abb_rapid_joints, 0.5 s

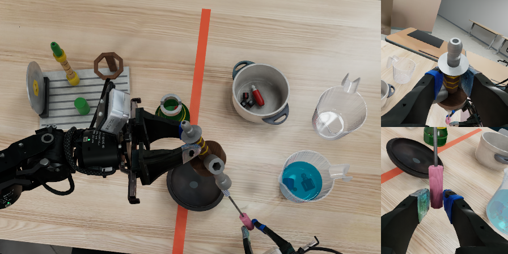R joints -30 34 -28 72 3 -2 46, 159 -124 70, 79 56 -26, 61 -77 18, 14. L joints -33 -56 68 107 -65 -33 -12, 233 -18 301, 20 -98 6, -92 -17 34, 19. Camera 58 -32 897, 31 4 -95, 12 -99 0
T_ROB_R: MoveAbsJ [-29.9,33.9,-27.5,71.9,3.1,-1.8,46.4], vmax, fine, tool0;
T_ROB_R: g_MoveTo 13.6;
T_ROB_L: MoveAbsJ [-33.3,-56.3,68.2,107.4,-64.5,-32.5,-11.9], vmax, fine, tool0;
T_ROB_L: g_MoveTo 19.3;

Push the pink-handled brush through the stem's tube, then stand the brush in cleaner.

T_ROB_R: MoveAbsJ [-32.1,34.7,-26.7,77.1,4.0,-3.0,43.1], vmax, fine, tool0;
T_ROB_R: g_MoveTo 0.0;
T_ROB_L: MoveAbsJ [-33.1,-56.2,68.4,107.3,-63.7,-32.2,-12.5], vmax, fine, tool0;
T_ROB_L: g_MoveTo 3.6;
